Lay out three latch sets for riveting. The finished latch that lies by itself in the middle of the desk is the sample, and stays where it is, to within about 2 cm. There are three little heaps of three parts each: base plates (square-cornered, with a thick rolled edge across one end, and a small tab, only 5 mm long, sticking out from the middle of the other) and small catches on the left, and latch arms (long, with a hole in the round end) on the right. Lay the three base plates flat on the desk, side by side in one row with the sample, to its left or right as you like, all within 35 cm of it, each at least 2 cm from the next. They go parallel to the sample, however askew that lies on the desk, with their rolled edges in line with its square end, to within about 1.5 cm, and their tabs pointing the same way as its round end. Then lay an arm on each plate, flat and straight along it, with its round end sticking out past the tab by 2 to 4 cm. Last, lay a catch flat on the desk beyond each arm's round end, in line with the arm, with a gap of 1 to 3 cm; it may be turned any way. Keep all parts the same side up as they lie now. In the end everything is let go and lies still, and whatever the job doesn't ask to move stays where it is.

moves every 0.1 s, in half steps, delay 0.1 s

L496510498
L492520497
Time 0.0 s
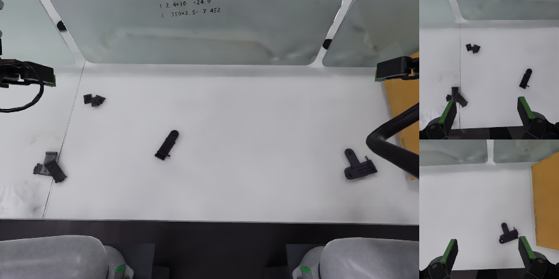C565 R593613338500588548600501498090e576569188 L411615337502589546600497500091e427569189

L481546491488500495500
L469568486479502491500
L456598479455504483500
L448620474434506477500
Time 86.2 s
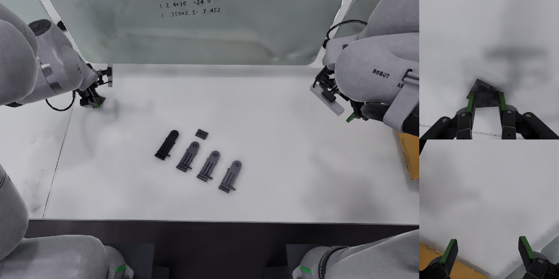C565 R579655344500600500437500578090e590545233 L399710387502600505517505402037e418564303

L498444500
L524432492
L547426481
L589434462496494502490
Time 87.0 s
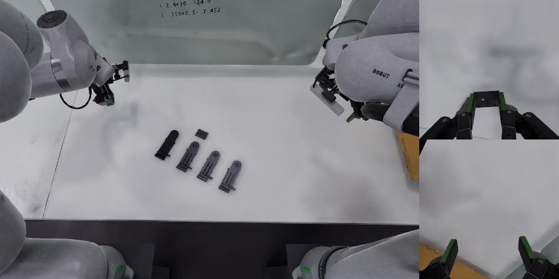C565 R579655344500600500437500578090e590545233 L422698380503600505525504403037e426555292

L652476433496448504490
L648480437496444504490
L648484441498442504490
L648488445498442504490
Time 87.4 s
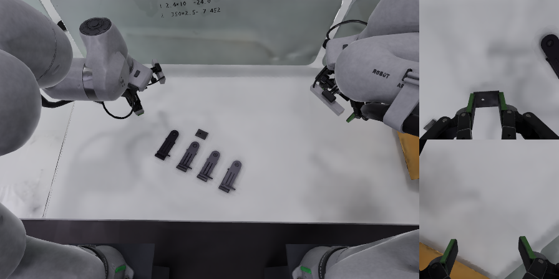C565 R579655344500600500437500578090e590545233 L447697370502600502550501413037e433552286

L651492447498442504490
L651496449498440504490
L651500449498440504490
L651506451498444504490
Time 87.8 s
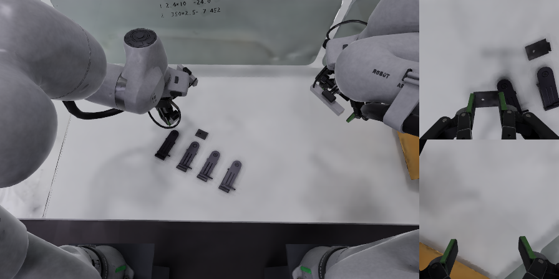C565 R579655344500600500437500578090e590545233 L471698360501600501573499432037e440551282

L651512453498450504490
L649524457498460504490
L650532465498470504490
L631542477500480504490
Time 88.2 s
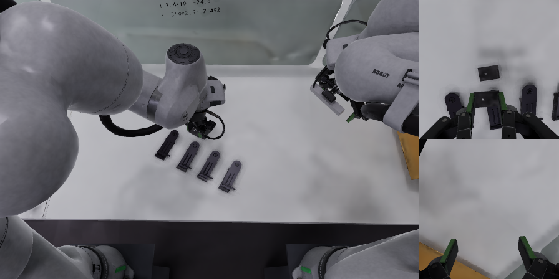C565 R579655344500600500437500578090e590545233 L494700349502600499586498449037e447553281

L615550488502488504490
L581552504502492504490
L555550516504496504490
L532534524504496504490
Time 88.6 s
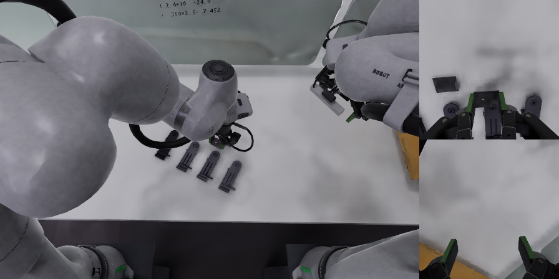C565 R579655344500600500437500578090e590545233 L507707343501600498588498452037e454557284

L520520529504498502490
L516508527
L514500527506498502490
L514498525506498502490
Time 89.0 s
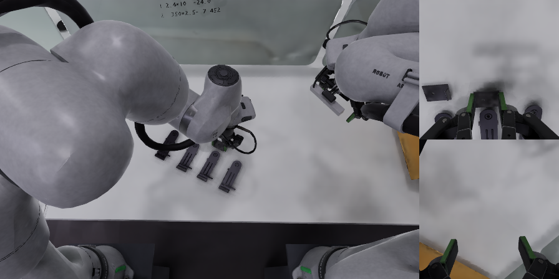C565 R579655344500600500437500578090e590545233 L508710343500600497588498452037e457559286

L512498525
L510500521
L507504514
L503504508
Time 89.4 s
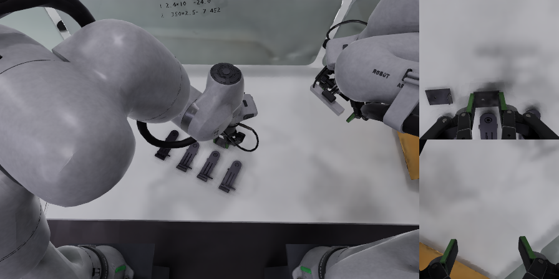C565 R579655344500600500437500578090e590545233 L510709346500600500588500453037e457559287

hold
hold
hold
hold
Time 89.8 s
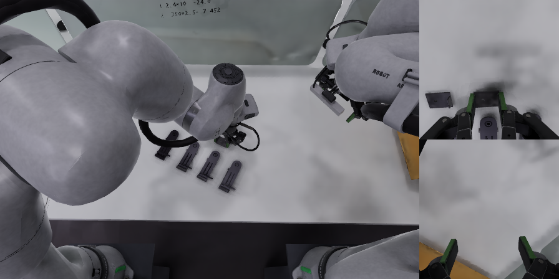C565 R579655344500600500437500578090e590545233 L510710347500600500588500453037e458560287

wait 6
L500504498
L500508498
L500508498
L500508498
L500508498500500500517
L500508498500500500517
L500506498500500500517
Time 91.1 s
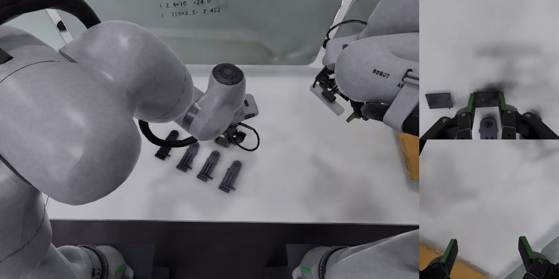C565 R579655344500600500437500578090e590545233 L510710347500600500588500453043e458560287

L500504498500500500510
L500492498
L500482498
L500464498
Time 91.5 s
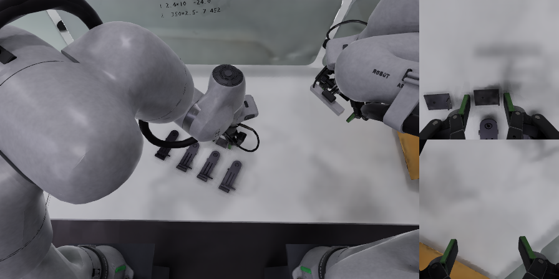C565 R579655344500600500437500578090e590545233 L510711347500600500588500453054e458560287

L500446498
L480434503
L458428507
L415432520496492502500
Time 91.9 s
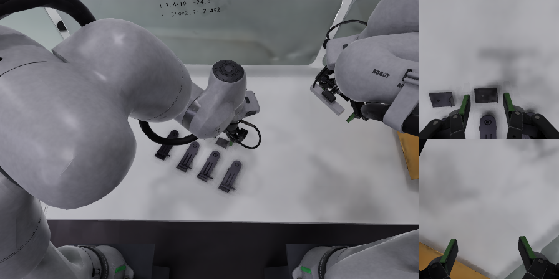C565 R579655344500600500437500578090e590545233 L510705349501600502589500454054e456558285

L380438531496486502500
L347448541494466500506
L331454546494448500506
L327460544494428498507
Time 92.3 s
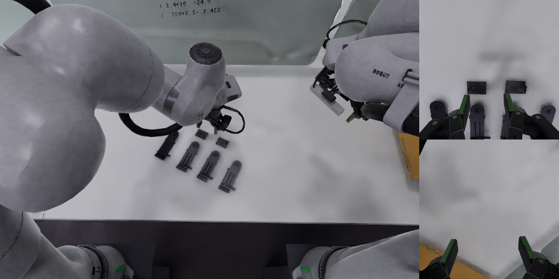C565 R579655344500600500437500578090e590545233 L491699357499600502594502467060e448554283

L334466540494412498500
L342472537494402496505
L346476539496398496500
L349480541496396494505
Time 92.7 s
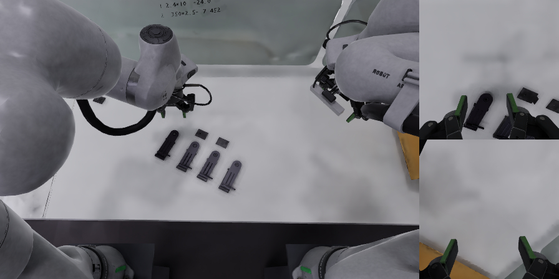C565 R579655344500600500437500578090e590545233 L465696367498600502599502513065e441552283

L351484543496394494500
L351488545496394494500
L353492551496394494500
L354500559496400494500
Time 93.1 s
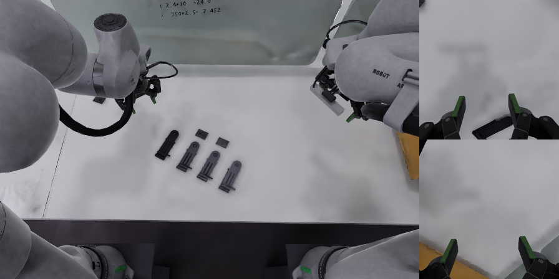C565 R579655344500600500437500578090e590545233 L440694374498600502578500563068e436552286

L352510563496406494500
L352522567496426494500
L355530569494442494500
L374540563494464494500
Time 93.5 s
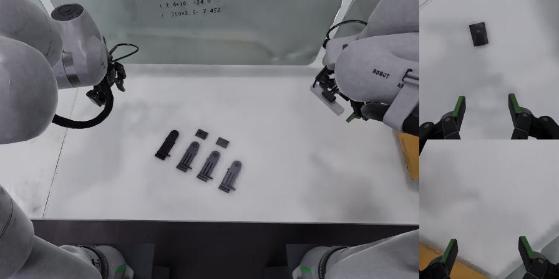C565 R579655344500600500437500578090e590545233 L415696382498600502546499589068e432556292

L394548558494480496500
L433550543496492494500
L464550531496498494500
L491536521497502492500
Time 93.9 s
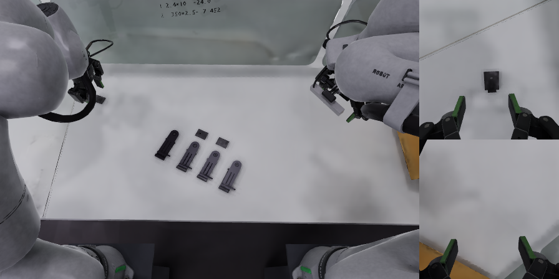C565 R579655344500600500437500578090e590545233 L400703388496600500537501593068e430562301

L505520516497502492500
L509506513499502492500
L509500511499502492500
L509498509499502490500
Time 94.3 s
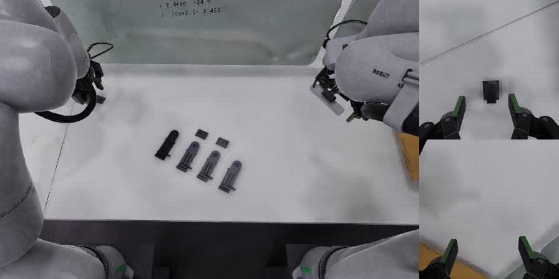C565 R579655344500600500437500578090e590545233 L400705389496600500537502593068e430564304

L509498507499502490500
L506500504499502492500
L504500502
hold
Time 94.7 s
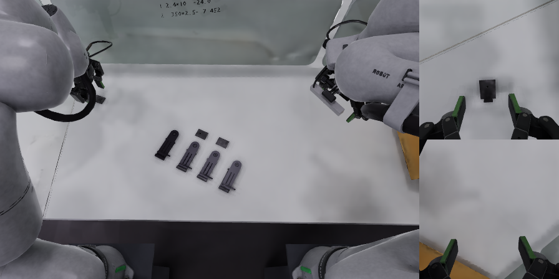C565 R579655344500600500437500578090e590545233 L400705390499600500538500593068e429564304

hold
hold
hold
hold
